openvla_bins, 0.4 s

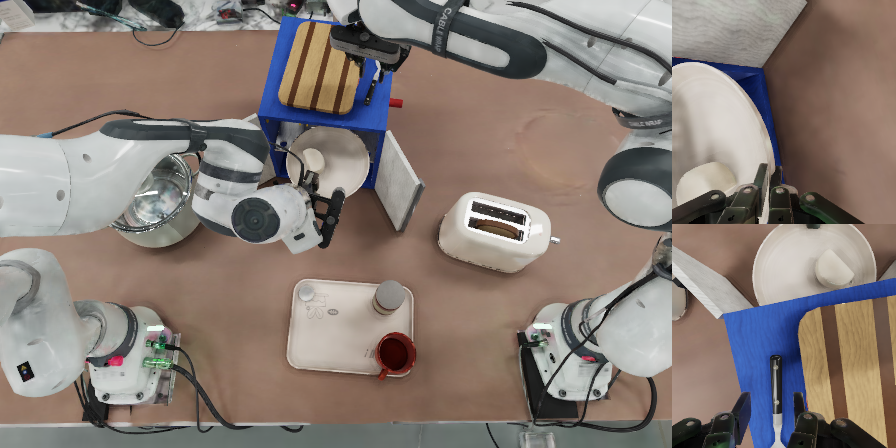R 75 -315 833, 1 35 94, -95 -30 12, 36. L -55 -62 927, 19 -17 97, -29 93 22, 4. Camera 1036, 0 -35 -94

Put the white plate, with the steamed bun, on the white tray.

128 128 128 128 128 128 107 121 155 115 128 127 128 1
